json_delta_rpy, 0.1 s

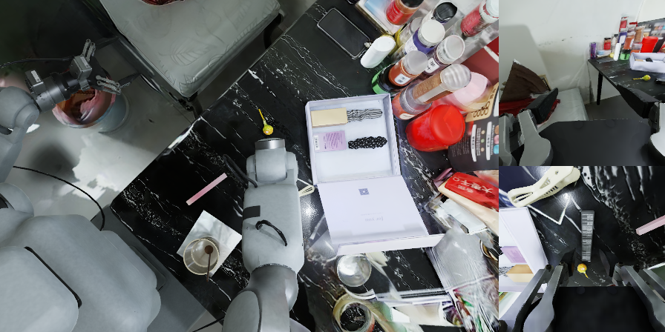R 475 -77 60, 12 14 -98, -77 64 0, 47. L 417 349 150, 94 -22 -28, -23 -97 -1, 100. Camera 355 -130 1197, 7 7 -100, 70 -71 0

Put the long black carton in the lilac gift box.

{"right": {"position": {"x": 0.0, "y": 0.1, "z": -9.6}, "grip": 0.48}}
